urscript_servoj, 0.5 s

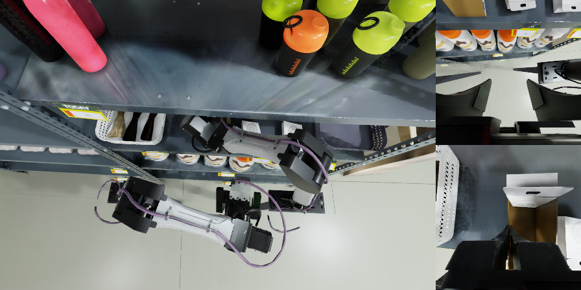R joints 63 108 71 -19 40 48, 276 43 69, 77 10 -63, 8 -99 -7, 3. L joints -105 117 89 -65 -47 -104, -3 -83 70, 72 -15 -68, -10 -99 12, 87. Camera -59 -11 831, 31 1 -95, 5 -100 0
servoj([1.1024, 1.8849, 1.2393, -0.3247, 0.6951, 0.8384]) # right
rq_move(248) # right
servoj([-1.8376, 2.0487, 1.5478, -1.1347, -0.8217, -1.8236]) # left
rq_move(0) # left

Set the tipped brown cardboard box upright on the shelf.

servoj([1.1018, 1.8902, 1.2625, -0.3769, 0.7381, 0.8300]) # right
rq_move(255) # right
